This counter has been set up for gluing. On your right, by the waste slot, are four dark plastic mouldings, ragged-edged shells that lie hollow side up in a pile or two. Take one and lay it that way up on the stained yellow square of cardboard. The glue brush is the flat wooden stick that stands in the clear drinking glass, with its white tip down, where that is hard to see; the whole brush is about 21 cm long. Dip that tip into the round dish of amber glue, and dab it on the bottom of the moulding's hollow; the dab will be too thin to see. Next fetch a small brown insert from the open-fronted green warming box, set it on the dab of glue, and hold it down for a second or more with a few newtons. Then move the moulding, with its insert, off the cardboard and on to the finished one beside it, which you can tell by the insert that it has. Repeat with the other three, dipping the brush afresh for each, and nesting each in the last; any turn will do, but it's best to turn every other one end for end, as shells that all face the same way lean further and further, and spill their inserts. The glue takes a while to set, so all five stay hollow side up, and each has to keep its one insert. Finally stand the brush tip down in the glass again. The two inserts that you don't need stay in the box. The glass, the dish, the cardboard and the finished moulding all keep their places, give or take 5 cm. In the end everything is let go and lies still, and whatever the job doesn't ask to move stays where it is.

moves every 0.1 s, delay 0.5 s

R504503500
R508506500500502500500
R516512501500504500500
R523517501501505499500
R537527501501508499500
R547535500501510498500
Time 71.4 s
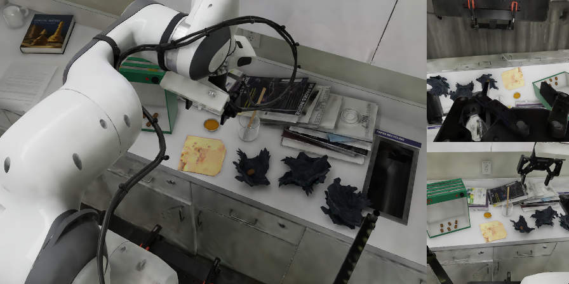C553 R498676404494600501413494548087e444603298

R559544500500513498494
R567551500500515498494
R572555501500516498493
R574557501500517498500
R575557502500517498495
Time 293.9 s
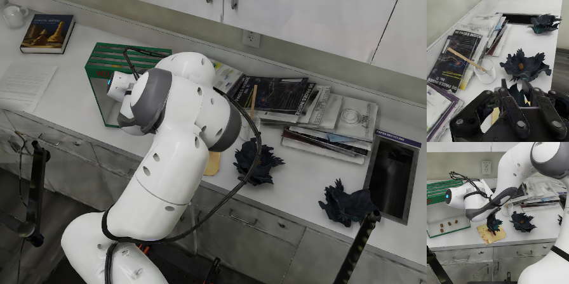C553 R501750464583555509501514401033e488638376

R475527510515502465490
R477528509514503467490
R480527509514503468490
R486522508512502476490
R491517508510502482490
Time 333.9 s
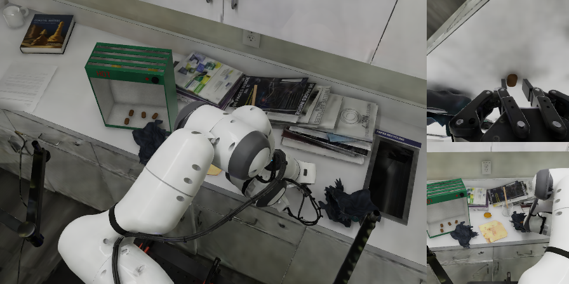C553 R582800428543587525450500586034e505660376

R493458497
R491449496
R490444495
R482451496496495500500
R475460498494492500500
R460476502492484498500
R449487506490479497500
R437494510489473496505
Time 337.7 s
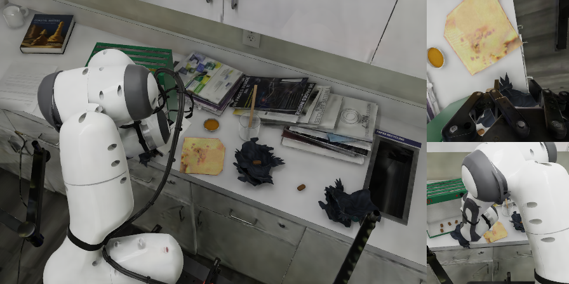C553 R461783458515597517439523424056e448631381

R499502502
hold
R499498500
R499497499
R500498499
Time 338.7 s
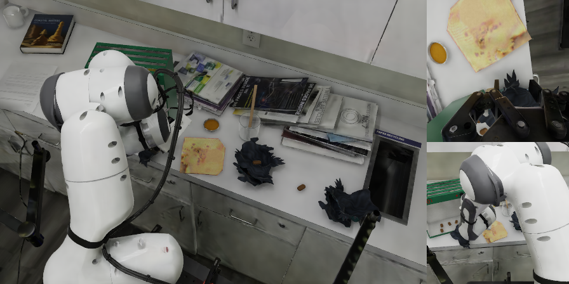C553 R462785463515597519440524423056e448634383

R502506499
R502513500
R503520502
R504527504
R504528506
R505528509
R505525511
R505523511
R504517510
R503512509
R502509507
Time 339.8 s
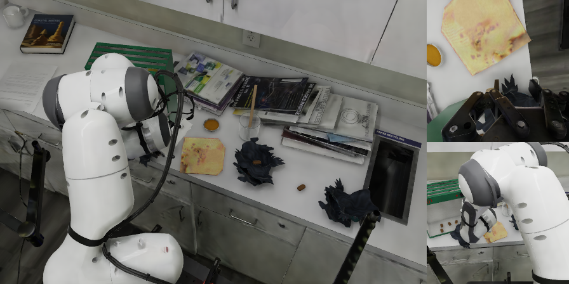C553 R462790462515597518440524423056e448637385

R501507506
R501506506501500500460
R501506505501500500460
R501506504501500500460
R501505503500500500460
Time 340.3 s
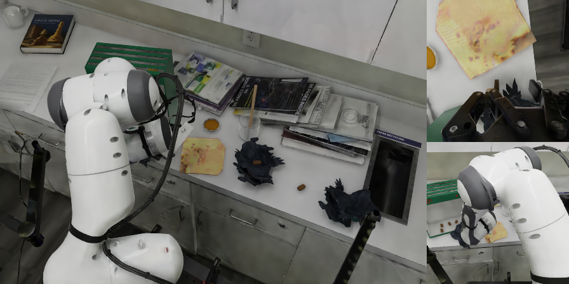C553 R463795463515597518440524423056e448642388

R501503502500500500466
R500502501500500500469
R500502500500500500469
R500502500500500500469
R500502500
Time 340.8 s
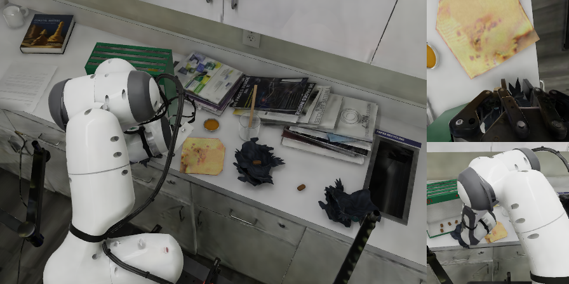C553 R463796464515597519441525423033e448643388

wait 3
R500496501
R499490501
R499482500
R499474500
R499471500
R499469497
R500473494
R500478490
R500482488497500500490
R499484487497500500490
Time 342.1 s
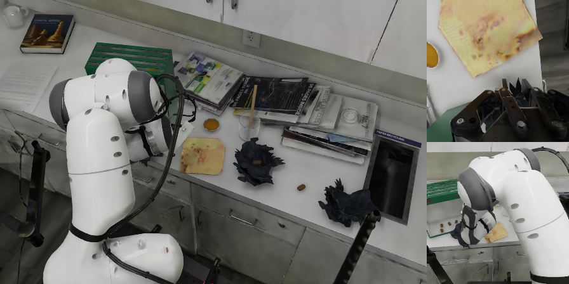C553 R464795466515597520440525424030e448643388

R499484487497500500490
R498484487497500500490
R497484489
R497485493
R498489497
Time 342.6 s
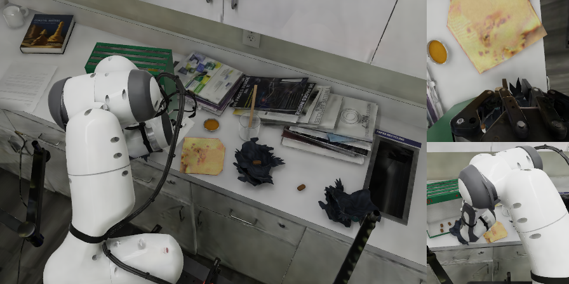C553 R464792468515596522440526424030e448641387

R499494499
hold
R501502502
R501504503
R501503503
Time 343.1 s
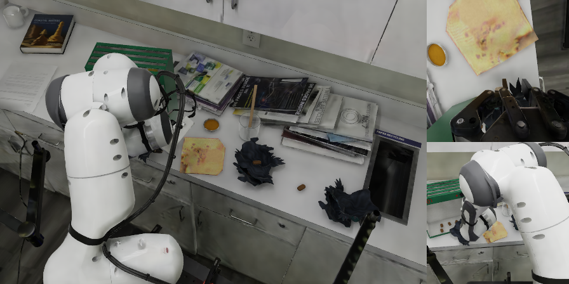C553 R464788465515597519440524424030e448638385

R501503503
R501503503
R500503503
R500503503
R500503503
R500503503
R500503504
R500502504
R500501503
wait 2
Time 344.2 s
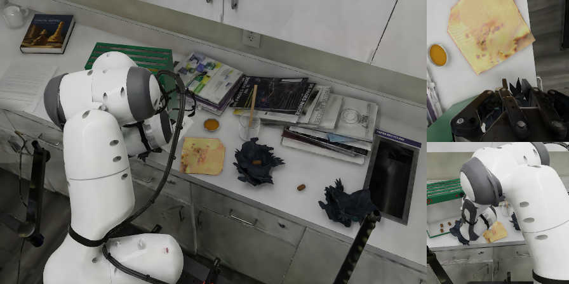C553 R464787464515597519440524424030e449636384

hold
hold
R500493498
R500486496
R500485485
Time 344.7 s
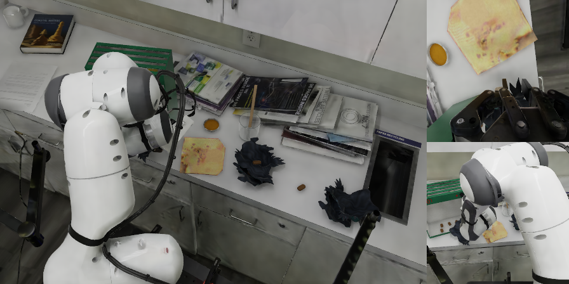C553 R464788465515597519440524424030e448636385

R501485475500501500490
R504486457500503500490
R506487443500504500490
R515487440500508499490
R523485441500512499490
R539484451500517499490
R552482460500521500490
R563482476500523500490
R569483489501524500490
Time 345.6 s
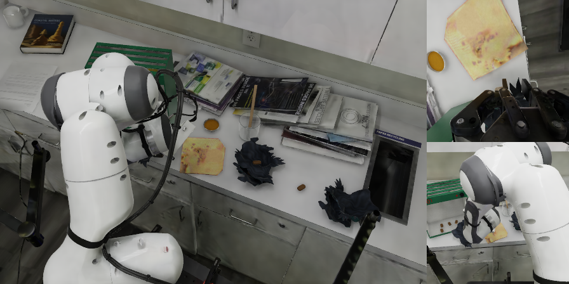C553 R465787457516597519439524424030e448633383

R565485503500522500490
R559487514499520500490
R545492519499517500490
R533498520499514501490
R518514514499510501490
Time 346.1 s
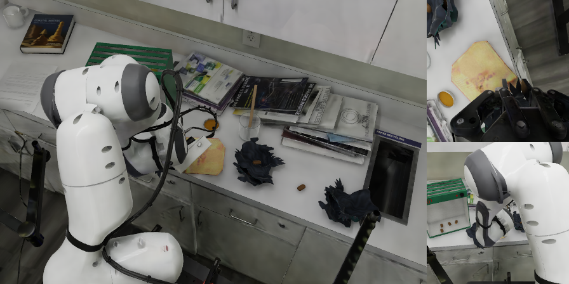C553 R483785443521597514427525437030e451629380

R508527508499507501490
R501532503499505501490
R498532502499504501490
R498526503500504501490
R499521505501504500490
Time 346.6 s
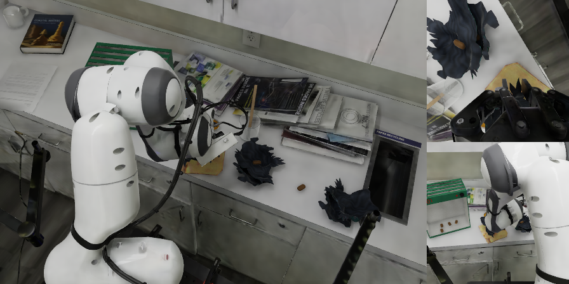C553 R505781447524596511416526453030e460630380

R500513505502504500490
R500507504502503500490
R499503504502503500490
R499500503502503501490
R499499503502503501518
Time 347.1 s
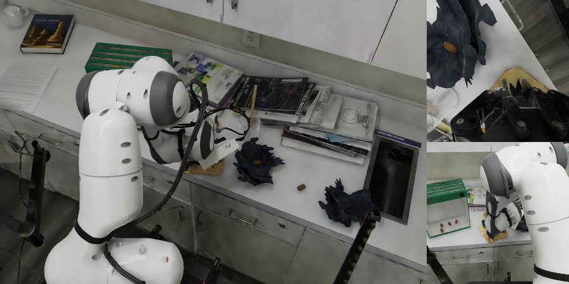C553 R506791447524597507415524454030e462637385

R499499502501503501518
R499499501501503500518
R499500500501502500512
hold
R498500499
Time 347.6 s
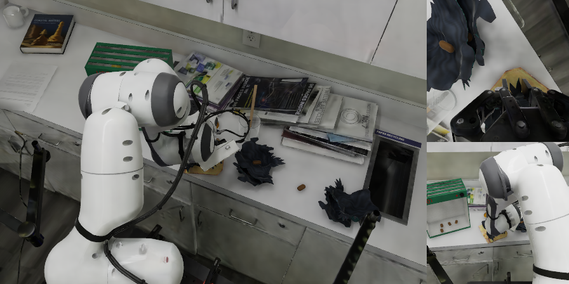C553 R506794448524597508415525454030e462640387

R498501498
R499500498
R499500498
hold
hold
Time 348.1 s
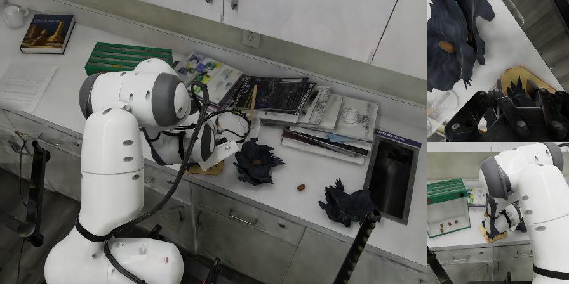C553 R506794449524597509413525457048e462640387

hold
R501500498
R502499499
R502499499
hold
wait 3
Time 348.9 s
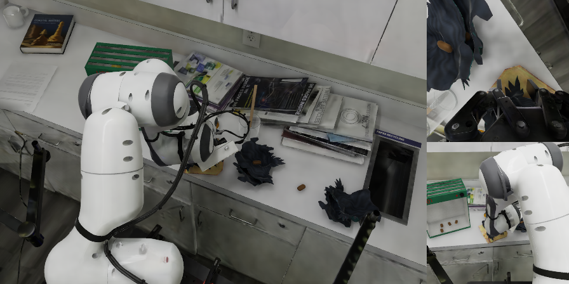C553 R505794449524597509413525457048e462640387

R497491499
R496483499
R495471500
R495460501500501501500
R502457509502505504500
R509459515504509506500
R522461527506514509500
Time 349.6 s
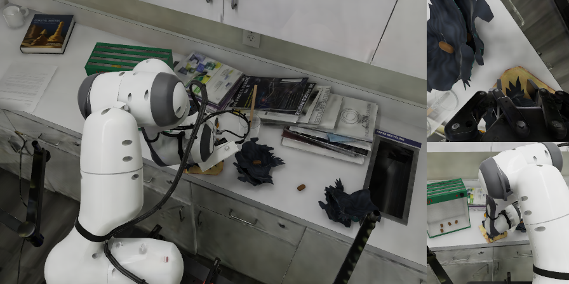C553 R506794449524597509414526456048e462639386

R531464538508516511500
R540464551510518513493
R545463560512518513493
R547463565513518514492
R547464567513518514500
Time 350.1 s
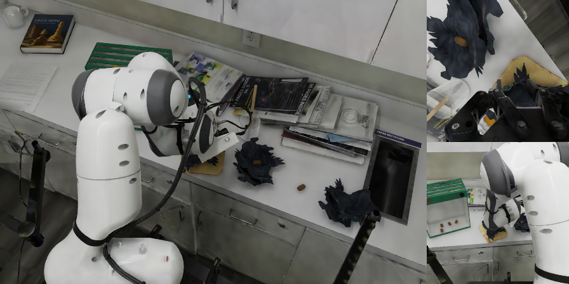C553 R507783453523596513411527463048e463634382

R545469567513518514500
R544473567513517513500
R538484561511515512500
R532492556510514512500
R524508547507510509500
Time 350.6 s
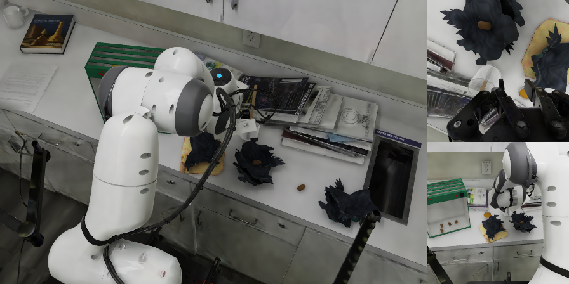C553 R523768471515596525402518492040e476633378

R518520541504506507500
R512525532502503505500
R508525525501501504500
R506517517500501503500
R505509512
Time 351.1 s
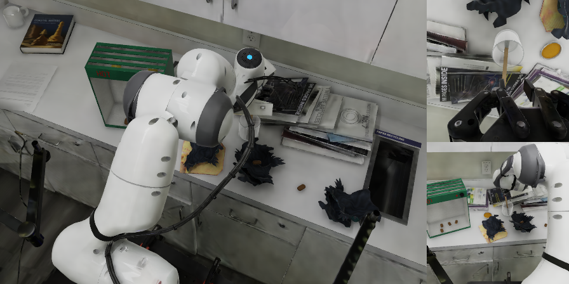C553 R537758491510592537401505515038e485640379

R504502508
R503499506
R502499504
R502500503
R502501502
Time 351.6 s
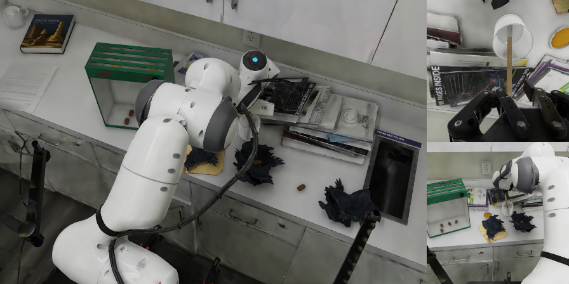C553 R541765499509591540402502519038e488650384

R503501501
R502502501
hold
hold
hold
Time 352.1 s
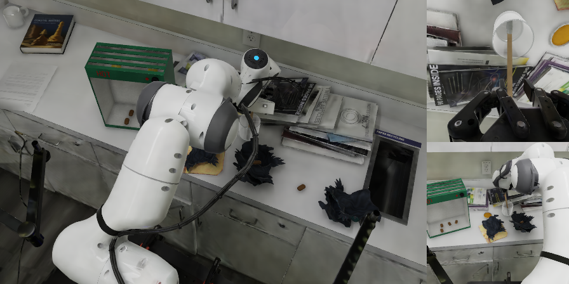C553 R541765501508592539402501519038e488652385

hold
hold
hold
hold
hold
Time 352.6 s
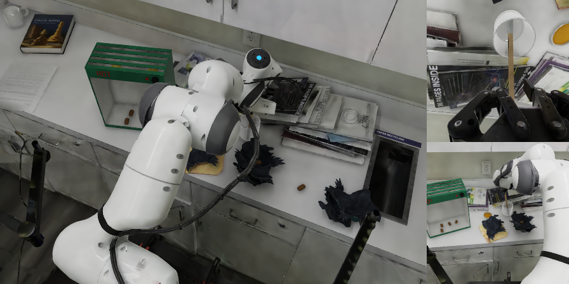C553 R542766501507592539402500520038e489653385

hold
R501507502
R502515504500501500500
R503522508
R503527511
R503526512
R503523513
R502515512
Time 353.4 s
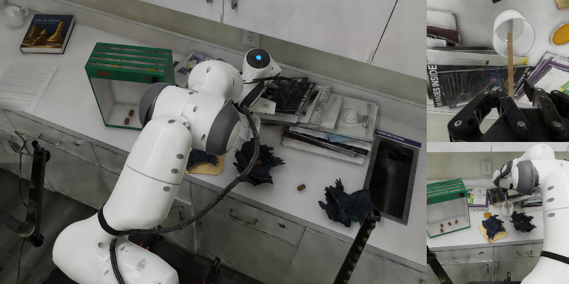C553 R541766501507592539402500519038e489654385

R501508510
R500504507
R499501505
R499501504
R498501503
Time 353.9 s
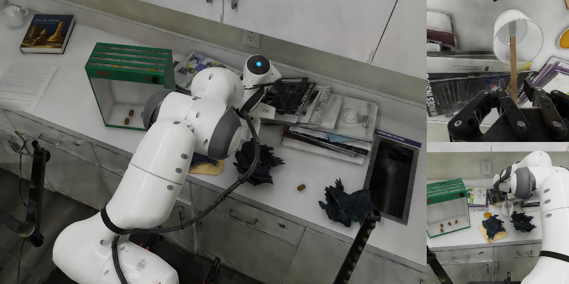C553 R542774503507592539402499519038e490660387

R499502503500502500461
R499502501500501499461
R501502500500501499464
R502501499500501499474
R503500499500501499483
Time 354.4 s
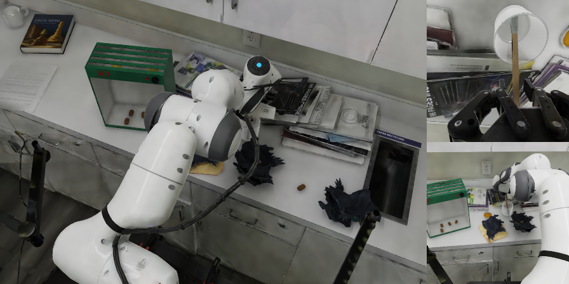C553 R543775504507592540402499519038e491663388

R503499499500500499488
R502499500500500499488
R501500500500500500488
hold
hold
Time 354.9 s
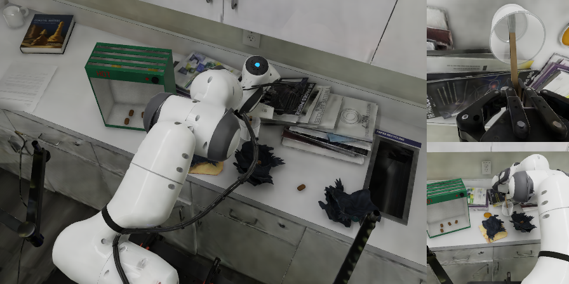C553 R542776505508592539402499521012e490664388

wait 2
R500491502
R501482505
R501468506501500500490
R500457506
R497442502503500500490
R495432498505500500490
R491432492505500500490
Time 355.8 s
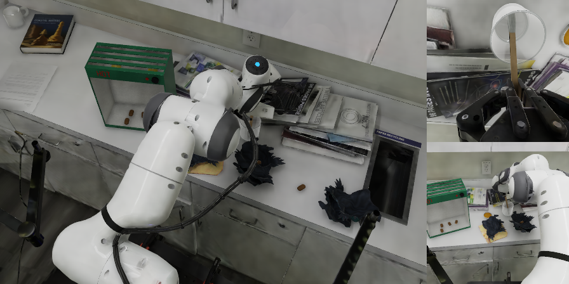C553 R543775505508591539402500521012e490663388

R487437486505500501490
R477455480504499501490
R469471475503499502490
R455491472
R444504470
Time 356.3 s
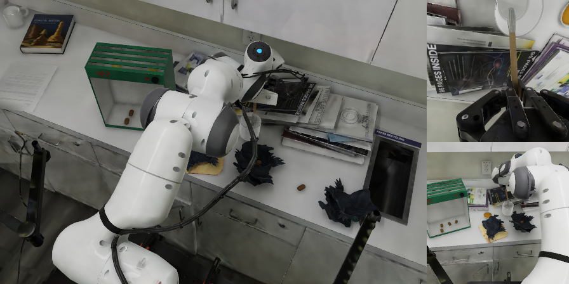C553 R545759511511589545402501521012e489657387

R434514480
R427519490
R430519506500499501490
R437518517
R454518528
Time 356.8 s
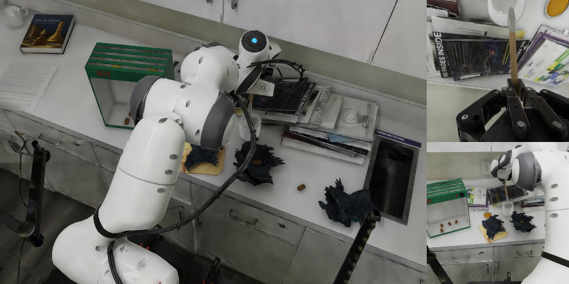C553 R539746509511587549402501521012e485645383

R469520537
R484528535
R493537529
R500536519
R503531512
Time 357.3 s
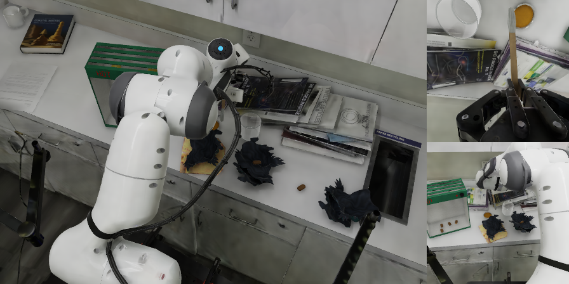C553 R513754511509587548402499519012e476644386

R504518508
R502507506
R501500505
R501497503
R500498502
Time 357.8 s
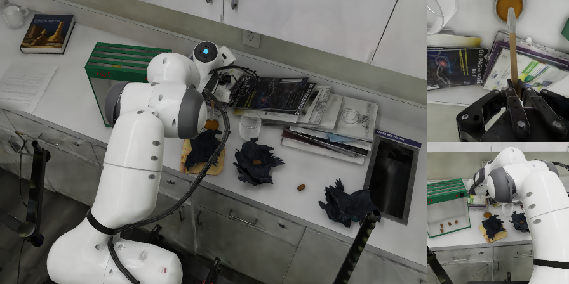C553 R506765520509587549402500519012e471655392

hold
hold
hold
hold
R499506501
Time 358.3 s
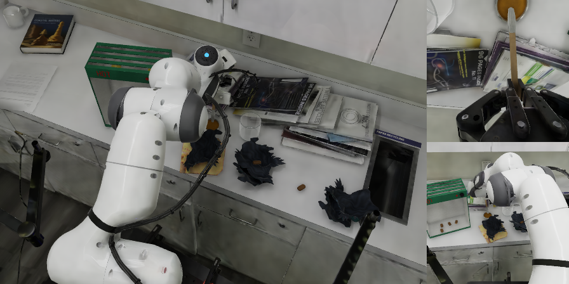C553 R507768521510587549402500519012e472660394

R499512503
R499515503
R499517503
R499516503
R499514503
R499513503
R499514502
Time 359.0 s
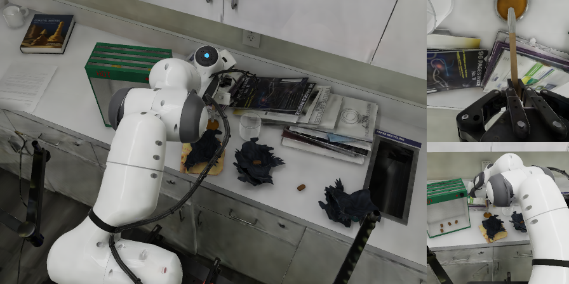C553 R507770522510587549402500520012e472661394

R499513500
R499512499
R499512498
R499511497
R498502496
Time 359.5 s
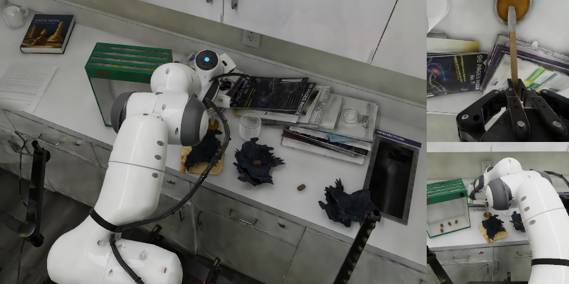C553 R507774523510587549402500519012e472665395

R498492496
R498476495
R497460493
R493448483499496500490
R487442470498493501490
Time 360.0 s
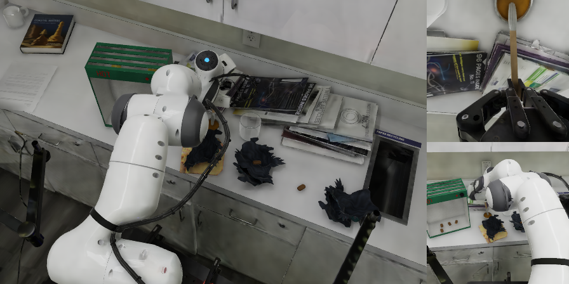C553 R507775524510586549402500519012e472666395

R478445448497488501490
R470448429497483501490
R466457419497480500490
R465463413498479498490
R468478419498481497490
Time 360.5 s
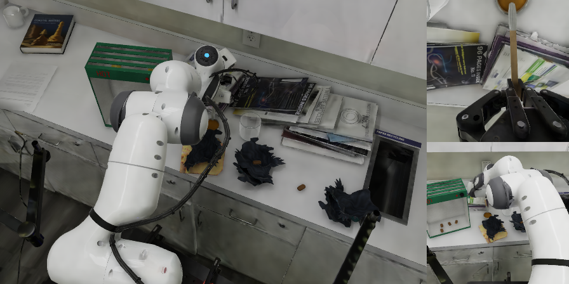C553 R507767525510585551402500519012e472661394

R472490426499482497490
R480507444499487497490
R488519459500492497490
R494528474501495496490
R496533485502496497490
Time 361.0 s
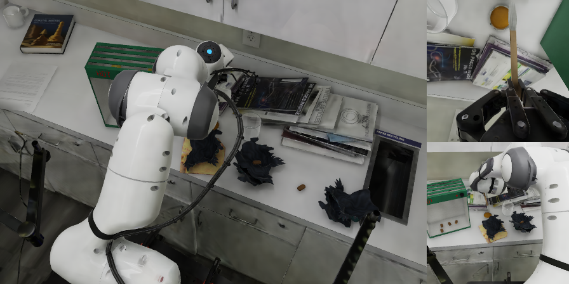C553 R499754508499586550400497502012e478641383

R497529493502497497490
R499523497502497498490
R501511500503498498490
R502500503503498498490
R503494504503497497490
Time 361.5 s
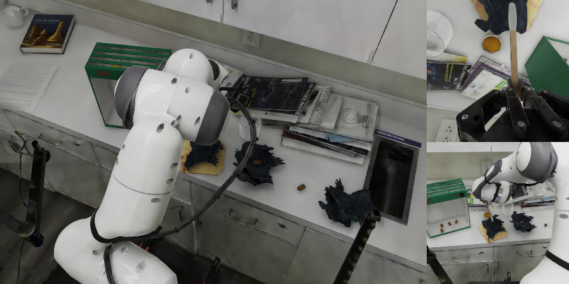C553 R493760493494588548400497492012e483634377

R503492504503497497490
R502493503503497498490
R502493502503498498490
R501495501502498498490
R501497499
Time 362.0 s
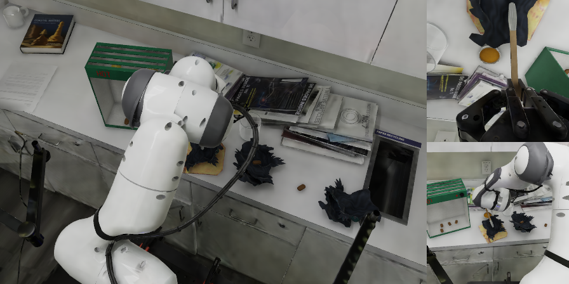C553 R491769491494588547400497492012e485639379

R500499498
R499499498
R499499497
R499500497
R499500497
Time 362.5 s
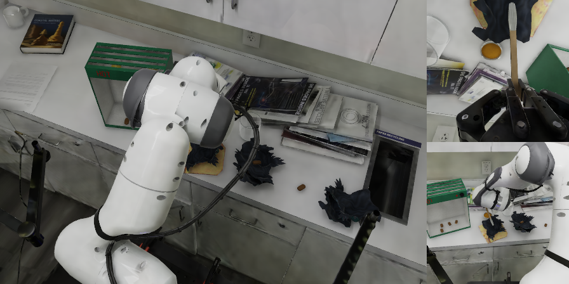C553 R492768492494587549401499489012e485639379

R500499498
R500499498
R500498499
R500498499
R500498499
R501504503
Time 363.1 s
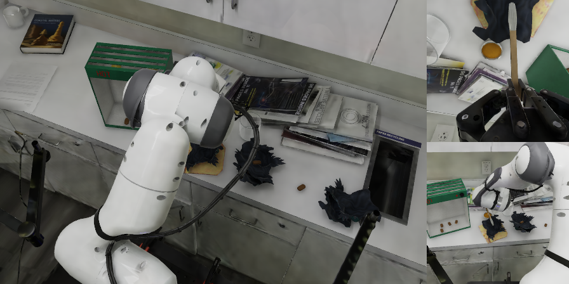C553 R492768492494587550401500489012e485639379

R502510507
R502515508
R503519510
R503523510
R504525511
R504525511
R504524511
R504519511
R504514511
R503513509
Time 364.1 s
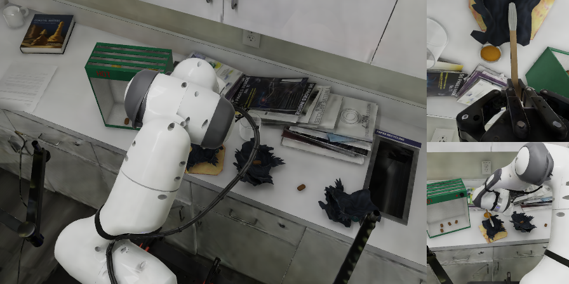C553 R492771491494587549401499489012e486641380

R503512509
R503504509
R503496508
R502481508
R502466506
